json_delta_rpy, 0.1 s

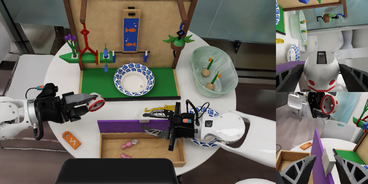R 307 -84 189, 31 92 -26, 92 -23 31, 26. L 345 69 254, 27 -96 -4, -8 -7 99, 52. Camera 3 -3 847, 53 -8 -84, -6 -100 6

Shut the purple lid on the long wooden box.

{"right": {"position": {"x": -13.5, "y": 0.3, "z": -4.0}, "rotation": {"roll": -0.7, "pitch": -3.4, "yaw": 1.6}, "grip": 0.35}, "left": {"grip": 0.14}}
